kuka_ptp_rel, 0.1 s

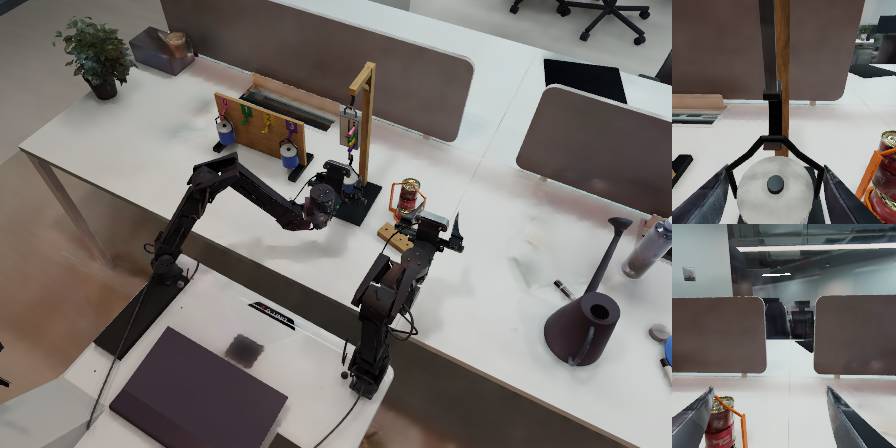R joints 1 86 19 82 -5 2, 392 -290 231, 97 8 22, 9 -100 -1, 83. L joints -49 122 68 50 -54 -2, 449 -6 154, 99 7 -9, 7 -100 -1, 66. Camera -399 -448 1189, 53 30 -80, 49 -87 0

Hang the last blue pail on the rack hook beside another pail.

R: GRIP(84.5)
L: PTP_REL {A1 0.00, A2 -0.01, A3 0.10, A4 -0.28, A5 -0.12, A6 0.07}
L: GRIP(24.6)
